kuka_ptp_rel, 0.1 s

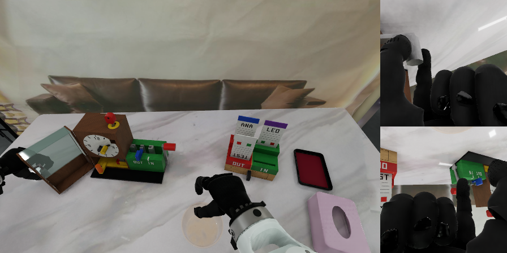R joints -78 -43 29 -122 -44 44 -2, 367 -36 160, 6 70 -71, -100 9 0, 32, tips -8 -137 186, 1 -176 180, -8 -135 90, 7 -131 85, 13 -128 73. L joints 58 -37 -38 -40 50 -24 27, 520 496 56, 3 -29 -96, 100 9 1, 16, tips -20 145 179, -19 166 169, -19 137 89, -7 134 77, 6 123 69. Camera 169 -13 617, 71 0 -70, -1 -100 -1

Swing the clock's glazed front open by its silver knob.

R: GRIP(34.5)
L: PTP_REL {A1 0.12, A2 0.09, A3 0.11, A4 -0.05, A5 -0.03, A6 -0.04, A7 0.28}
L: GRIP(7.1)
